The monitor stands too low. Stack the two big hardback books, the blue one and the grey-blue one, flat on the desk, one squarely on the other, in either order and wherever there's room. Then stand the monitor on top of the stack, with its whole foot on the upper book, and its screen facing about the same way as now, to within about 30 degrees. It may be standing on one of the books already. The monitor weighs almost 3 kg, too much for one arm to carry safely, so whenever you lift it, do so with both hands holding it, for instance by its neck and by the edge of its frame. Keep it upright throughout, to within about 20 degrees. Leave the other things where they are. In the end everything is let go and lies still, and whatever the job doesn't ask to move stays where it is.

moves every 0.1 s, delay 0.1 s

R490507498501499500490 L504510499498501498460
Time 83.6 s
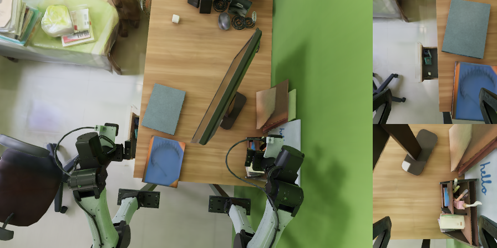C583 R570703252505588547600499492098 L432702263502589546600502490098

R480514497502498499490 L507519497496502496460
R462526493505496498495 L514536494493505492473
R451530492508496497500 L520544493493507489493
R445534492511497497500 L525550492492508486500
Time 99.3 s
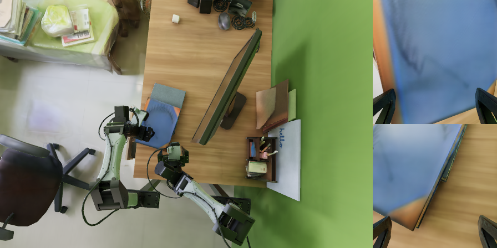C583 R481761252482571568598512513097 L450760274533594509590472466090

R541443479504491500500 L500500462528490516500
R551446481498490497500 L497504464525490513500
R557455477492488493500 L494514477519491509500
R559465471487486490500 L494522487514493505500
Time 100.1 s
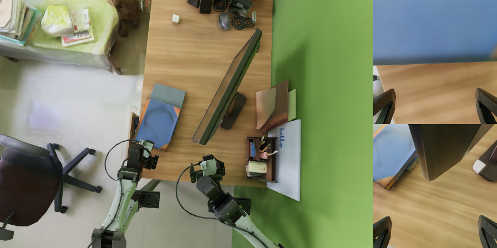C583 R519731240479573565597506525097 L450773250512594532595498468090

R512495512499477502500 L503502516510498499500
R500496521503476505500 L502498513509498499500
R489492521507477507500 L502497510507499499500
R484490521509480508500 L501498507506499499500
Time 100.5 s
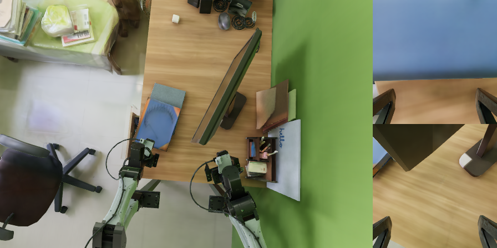C583 R532732243476578557594505533097 L450775252512593535595499469090

R481488516509484507500 L501498506505499500500
R482487512508488507500 L501498505505499500500
R484485511507491506500 L501498505504499500500
R486487510506494506500 L501497504503499500500
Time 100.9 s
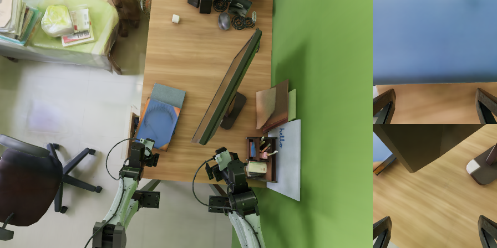C583 R531733245468577555590506543097 L450776253512592537595500469090

R487487510506495505500 L501497504
R488487510506496505500 L501498502
R490488509506496504500
R493490507505497503500
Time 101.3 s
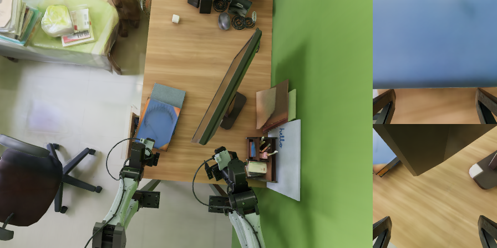C583 R529733246466576556589508545097 L451775254513591539595500470090

R496492505503498502500
R498495503
R499496501
R500496500
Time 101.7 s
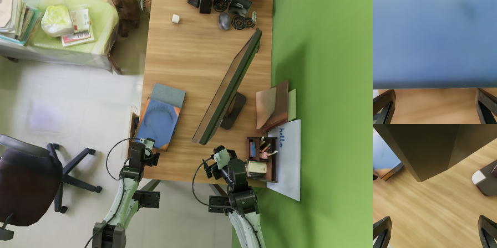C583 R527731247462573557587509548097 L451775254512591540595500470090

R501497500
R501498500
hold
hold
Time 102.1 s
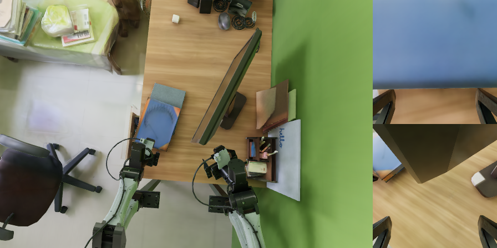C583 R527730248462572557587508548097 L451775254512591540595500470090

hold
R501501499
R501501499
R501501499 L502504506500499500500
R501501499 L504507513501499499500
L507503526505498499500
L510494538509497498500
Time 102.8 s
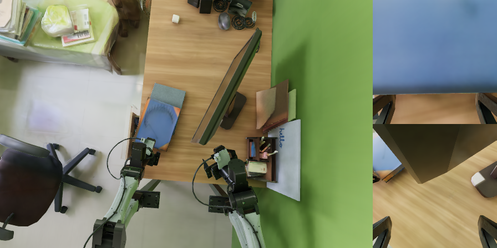C583 R527730248462572557587508548097 L451777254512592538595500470090

L514486550511498497500
L516484559511498497500
L514483555511498497500
L515483556512498497500
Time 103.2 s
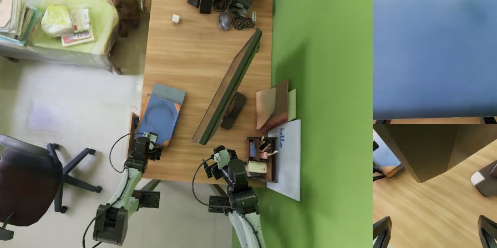C583 R528730247462573557588508548097 L454778262511592538596500471090

L515483553511499497500
L516483555511499497500
L513483547511499497500
L512483542511500497500
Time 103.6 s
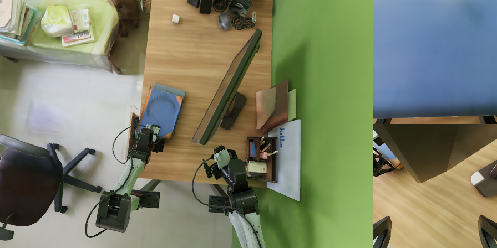C583 R528730247462573557588508548097 L457778270511592538596500472090

L511483539511500497500
L511483540511500497500
L511483539511500497500
L510482537512500497500
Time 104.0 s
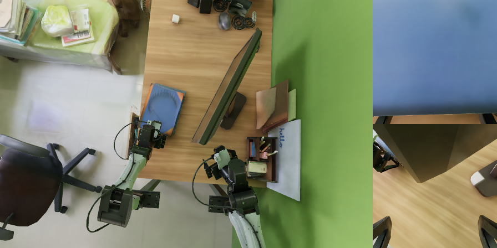C583 R528730247462573557588508548097 L458778275511591540596500473090

L510481536513501497500
L509480535513501497500
L509479537514501496500
L510478537514501496500
